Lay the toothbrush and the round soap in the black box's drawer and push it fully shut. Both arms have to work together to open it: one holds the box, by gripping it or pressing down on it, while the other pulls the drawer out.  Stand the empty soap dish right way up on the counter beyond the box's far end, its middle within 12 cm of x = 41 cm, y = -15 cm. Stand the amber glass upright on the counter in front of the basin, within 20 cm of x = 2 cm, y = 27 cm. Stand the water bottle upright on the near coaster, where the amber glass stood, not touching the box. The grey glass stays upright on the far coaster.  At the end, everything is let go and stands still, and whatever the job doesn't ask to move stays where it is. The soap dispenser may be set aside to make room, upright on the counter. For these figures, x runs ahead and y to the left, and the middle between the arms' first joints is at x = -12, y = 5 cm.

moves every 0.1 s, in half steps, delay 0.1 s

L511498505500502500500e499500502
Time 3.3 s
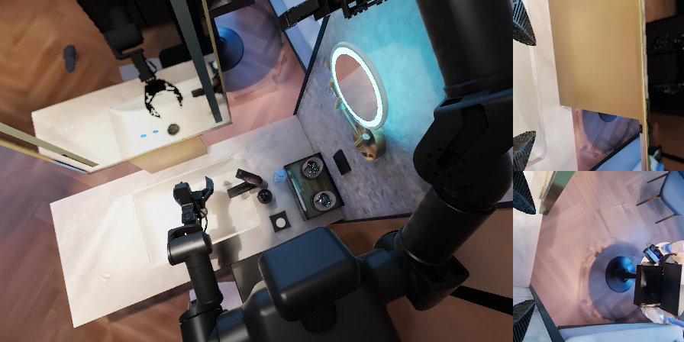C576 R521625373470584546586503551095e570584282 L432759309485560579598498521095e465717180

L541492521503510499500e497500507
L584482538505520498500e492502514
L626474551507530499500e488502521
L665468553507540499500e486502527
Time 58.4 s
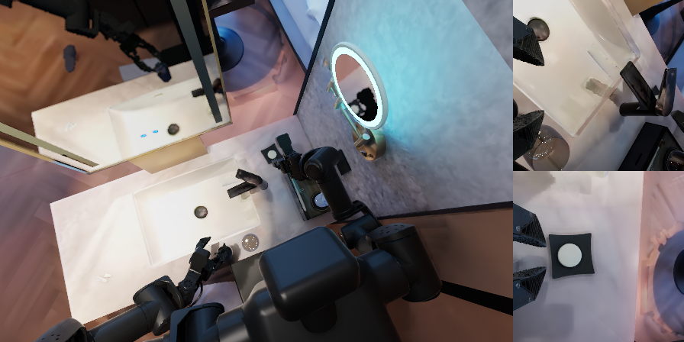C576 R525779328482589541592500539026e582716246 L458762243526576559591500459056e397642182

R545488439504508502500e538502421
R532492459502506501500e526500448
R515498482e513498477
R502500495
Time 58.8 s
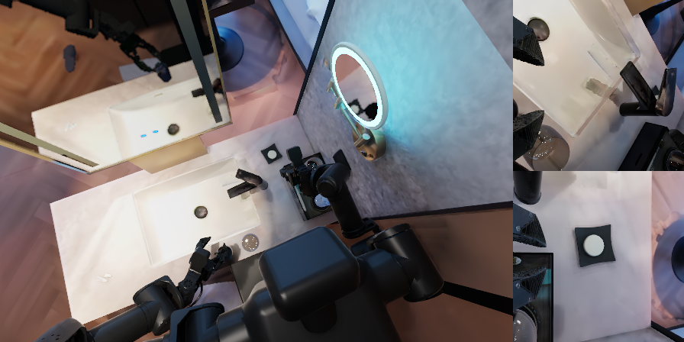C576 R532777320484588544594500535026e588717234 L458762243526576559591500459056e397642182

hold
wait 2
R498514499e504500495
R496544498e502500490
R497554492e499500487
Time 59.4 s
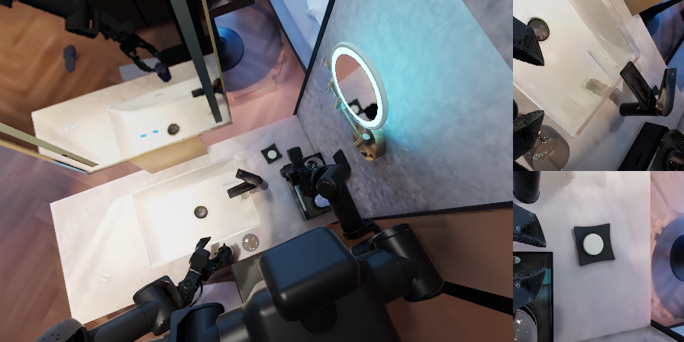C576 R532778321483588545594500534026e588717233 L458762243526576559591500459056e397642182

R498532490e500500491
R499516488
R499526487
R500516489
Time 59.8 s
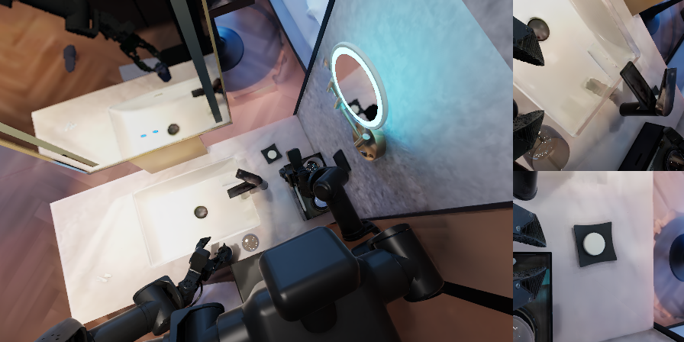C576 R531781322483587546594500534026e588717233 L458762243526576559591500459056e397642182

R500528485
R500516489
R504516486
R504516486
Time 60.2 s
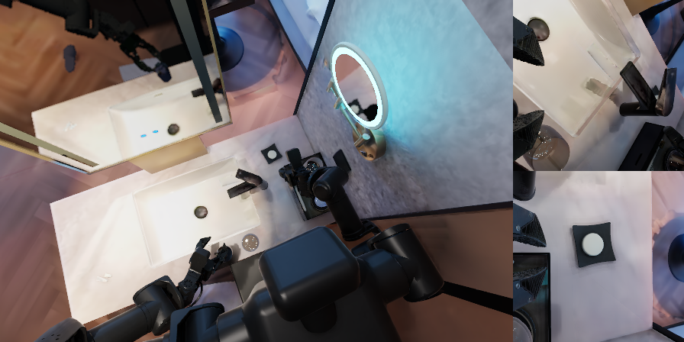C576 R531782322483587546594500534027e588717233 L458762243526576559591500459056e397642182

R504516486
R504516486 L499500502e501500498
R504516486 L492500507504502502500e501504492
R504516486 L485502518509502504500e503510484
R504516486 L477502527515500507500e505520474
R504516486 L474500534521502507500e507526466
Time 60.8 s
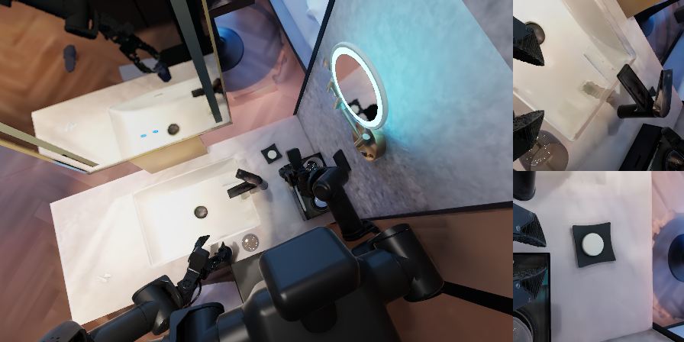C576 R531782322483587546594500534027e588717233 L456762246525574563590505458056e398644179

R504516486 L471500540525504509500e508534462
R504516486 L473504540524504511500e511542461
R504516486 L480504544528506511500e515550461
R504516486 L489506548530510511500e518560464
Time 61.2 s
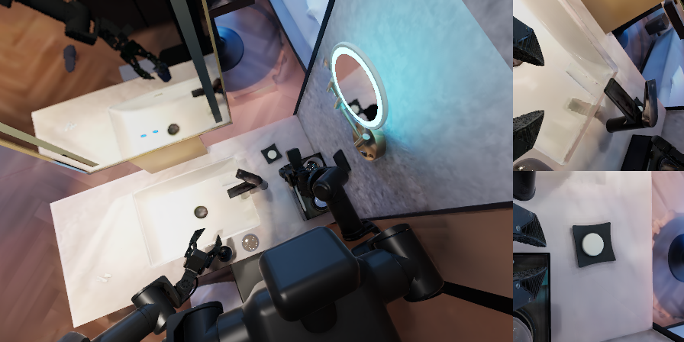C576 R531782322483587546594500534027e588717233 L451762254523562575587520456056e400652172

R504516486 L500510548529512513500e522568470
R504516486 L516510551531516514500e525576478
R504516486 L533514552531520514500e530584487
R504516486 L552518554531524514500e532588501
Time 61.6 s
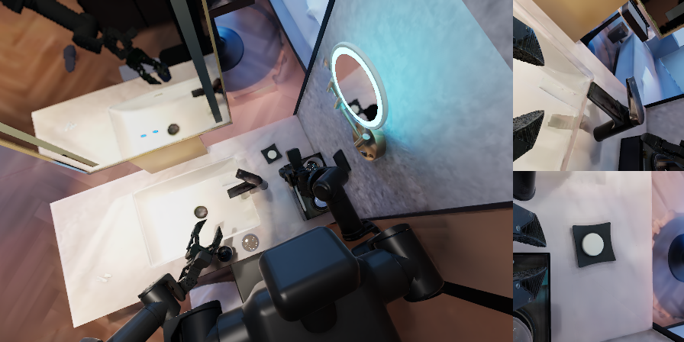C576 R531782322483587546594500534027e588717233 L455764264528548583578540451056e405666168

R504516486 L571518556531526514500e535592514
R504516486 L591520556531530514500e538592528
R504516486 L606520557530536516500e538590541
R504516486 L619520556529540518500e540584558
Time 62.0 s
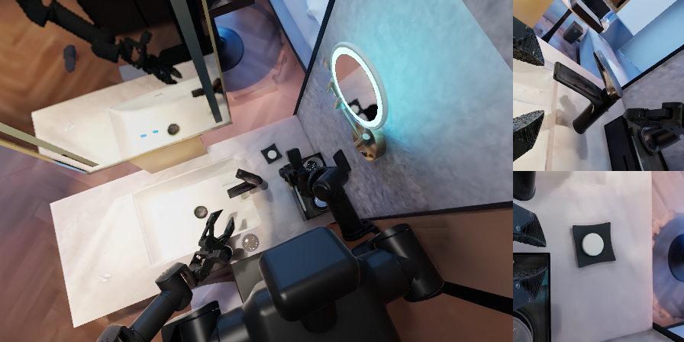C576 R531782322483587546594500534027e588717233 L470768273541534585563557447056e411682171

R504516486 L627516555531542518500e541578569
R504516486 L633516549532544521500e543570579
R504516486 L633518545531546523500e544560588
R504516486 L632518538530548525500e544550592
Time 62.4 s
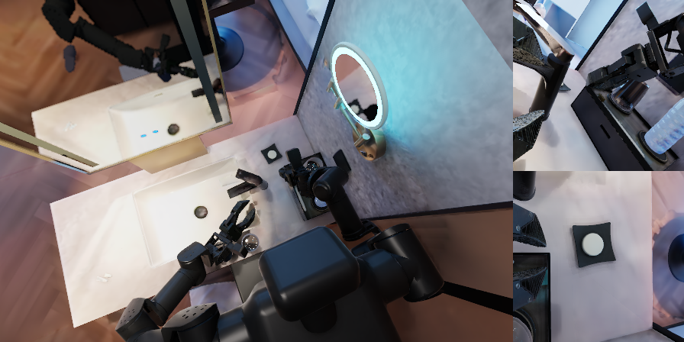C576 R531782322483587546594500534027e588717233 L497772282562524575534577446056e419697184

R504516486 L621520533530548527500e542538596
R504516486 L610522528530546527500e540528595
R504516486 L597522524529544528500e540518591
R504516486 L583524520527540528500e536510585
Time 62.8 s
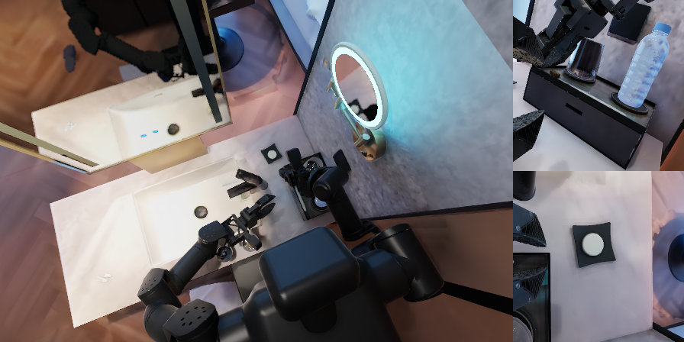C576 R531782322483587546594500534027e588717233 L523778287581526552497592461056e429704204

R504516486 L566524519525536527500e533502577
R504516486 L552522517522532525500e530498569
R504516486 L538520517519528522500e526496558
R504516486 L529516513516522518500e522494547
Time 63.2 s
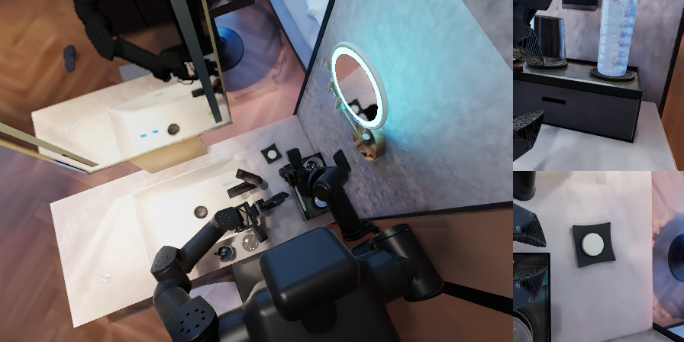C576 R531782322483587546594500534027e588717233 L533782289586533539475594477056e434705216

R504516486 L519512511511516514500e516494533
R504516486 L510508507507510510500e509496519
R504516486 L505504504e505498509
R504516486
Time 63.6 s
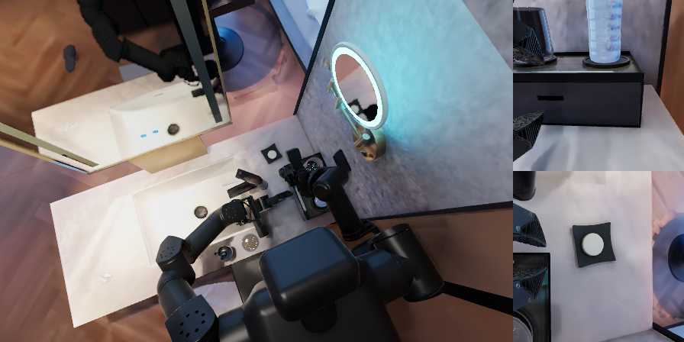C576 R531782322483587546594500534027e588717233 L536784291587537533465593487056e437704223

R504516486
R504516486
R504516486
R504516486
R504516486
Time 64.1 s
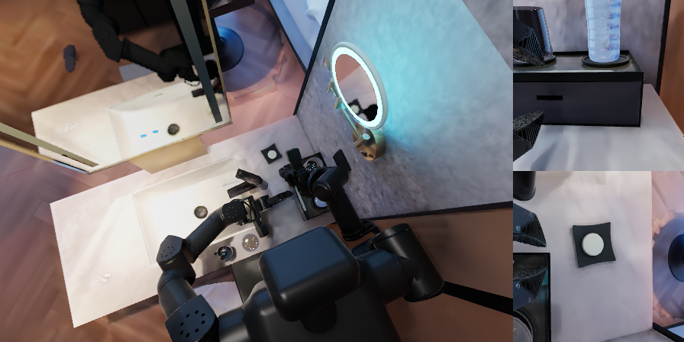C576 R531782322483587546594500534027e588717233 L537784291587538532465593487056e438704223

R504516486
R504516486
R504516486 L516496507
R504516486 L528494515
R504516486 L534490517
R504516486 L525494518
R504516486 L514496513
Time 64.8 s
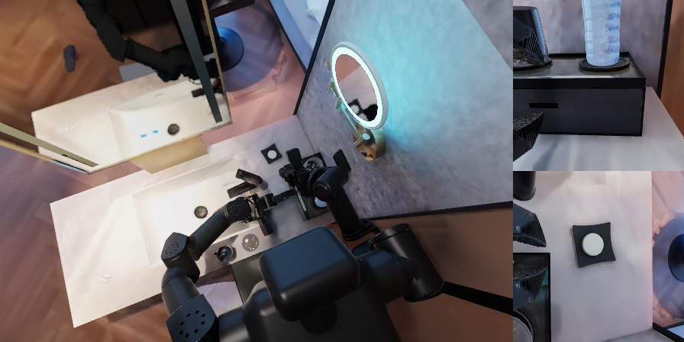C576 R531782322483587546594500534027e588717233 L543784293587538532464593487056e441705225

R504516486 L513496510
R504516486 L511498509
R504516486 L510496507
R504516486 L506496505
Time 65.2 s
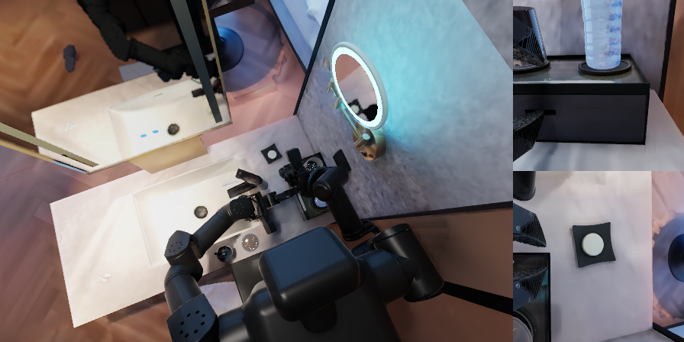C576 R531782322483587546594500534027e588717233 L545784295587538532464592487056e443705226

R504516486 L510492507
R504516486 L510488507
R504516486 L511482505
R504516486 L509482504
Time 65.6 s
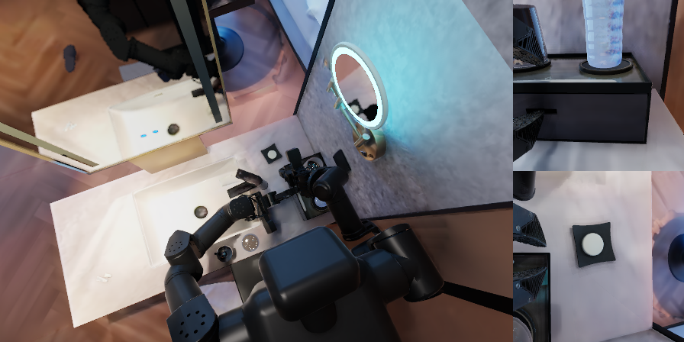C576 R531782322483587546594500534027e588717233 L545784295586540532463592486056e443705226

R502516486 L509484504
R502516486 L507486503
R504516486 L507486503
R504516486 L507486503
R502516486 L507486503
R502516486 L507486503
R504516486 L507488503
R504516486 L504492502
R502516486 L500496500
R502516486 L495496498
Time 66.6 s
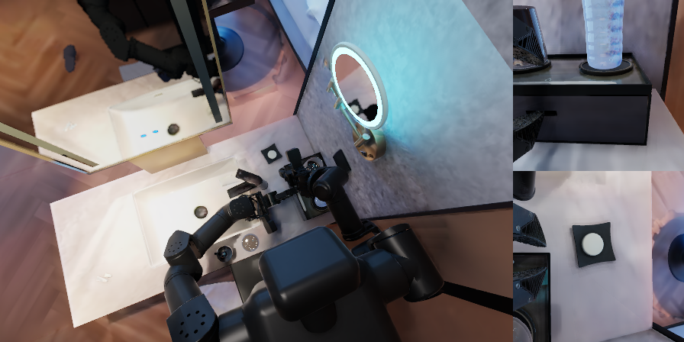C576 R531782322483587546594500534027e588717233 L545783295586539532463592486057e442705226

R504516486 L491496496
R504516486 L485496493
R502516486 L482496492
R503516484 L476496489
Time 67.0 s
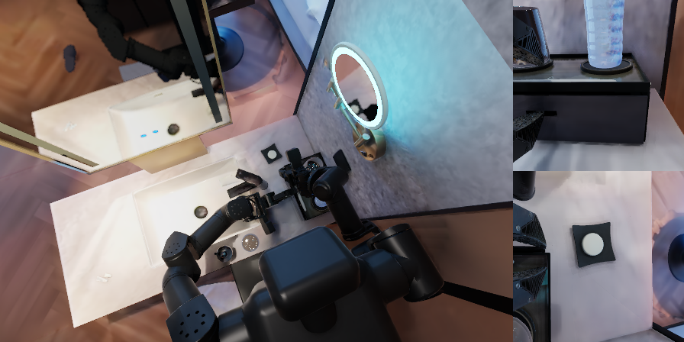C576 R531782322483587546594500534027e588717233 L542783294586539532464592486057e440705225

R505516485 L473496488
R504516486 L469496486
R502516486 L467496485
R502516486 L465496484
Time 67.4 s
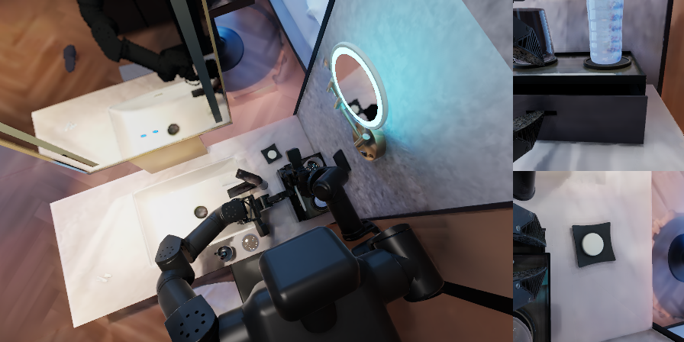C576 R531782322483587546594500534027e588717233 L535783291586539533464592486057e435703222

R504516486 L465496484
R505516485 L469496486
R503516484 L473496488
R502516486 L481496489
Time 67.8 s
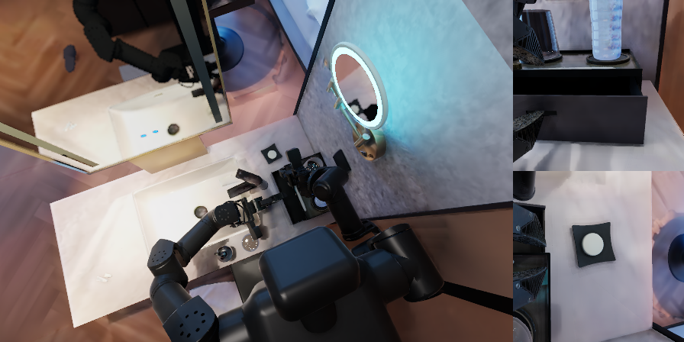C576 R531782322483587546594500534027e588717233 L529783289586539533464592486057e432702220

R504516486 L484498491
R505516485 L494500495
R502516486 L499504497
R502516486 L484504486
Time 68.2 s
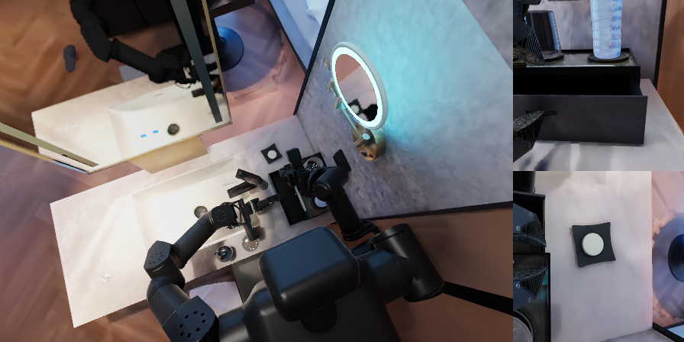C576 R531782322483587546594500534027e588717233 L526783288586538533464592487057e430701219

R505516485 L468504474
R505516485 L467500461
R502516486 L480500456
R504516486 L478516457
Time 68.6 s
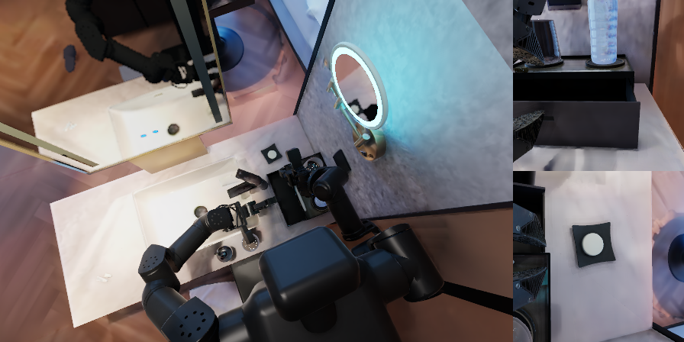C576 R531782322483587546594500534027e588717233 L523780284588535533467594488056e426700216

R505516485 L474522464498500505500
R503516484 L479522469498500505500
R502516486 L479522473497500507500
R504516486 L481522474497500507500
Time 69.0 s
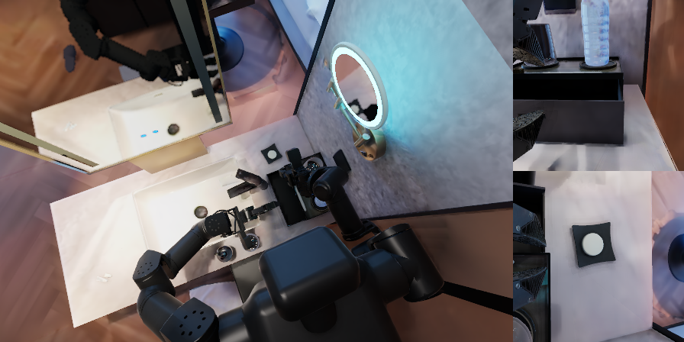C576 R531782322483587546594500534027e588717233 L522779279588535533468594488056e424699212

R505516485 L480522476498500505500
R503516484 L481522474498500505500
R502516486 L480522476499500508500
R504516486 L482524481499500508500
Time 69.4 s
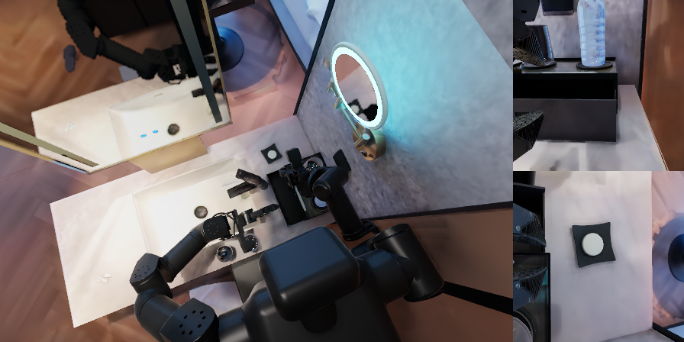C576 R531782322483587546594500534027e588717233 L521779276588534533468594488056e422698210

R505516485 L484524486497500507500
R505516485 L485524489497500507500
R504516486 L485524489498500505500
R502516486 L485524489498500505500
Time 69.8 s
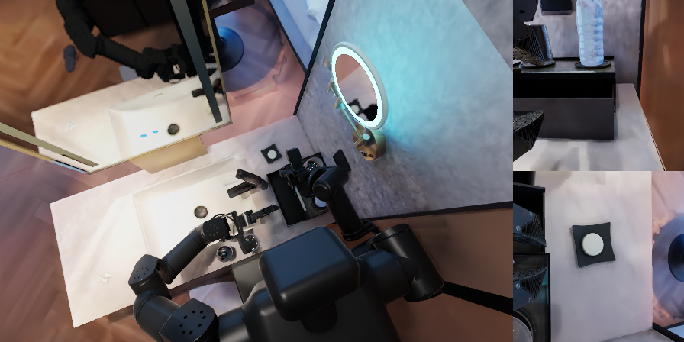C576 R531782322483587546594500534027e588717233 L520779276588535533468594488056e421698209

R503516484 L485526489497500507500
R505516485 L490518493
R504516486 L493510497
R502516486 L495506498
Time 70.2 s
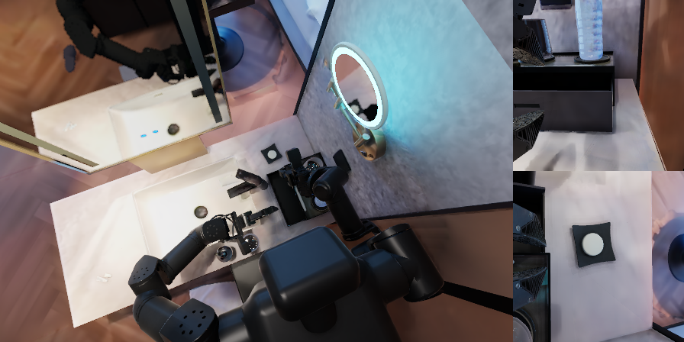C576 R531782322483587546594500534027e588717233 L519781275587537533465593487056e421698209

R503516484 L496504498
R505516485 L498502499
R504516486
R502516486
R513510466498498499500e512496468
R534494434504500502500e529488417
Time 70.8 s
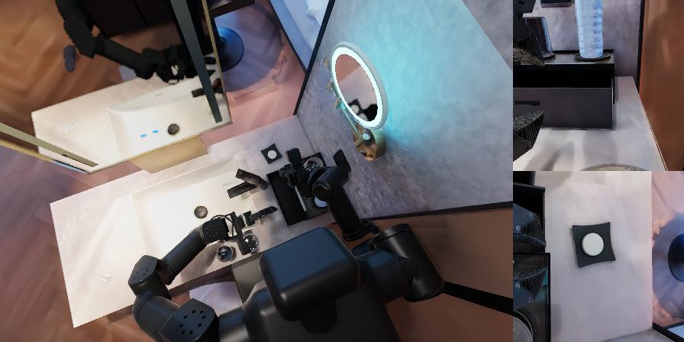C576 R531781321483587546594500534027e589716231 L519782275587538533465593487056e421698209

R540484426505502502500e534482401
R523490453e520488441
R506500481
hold
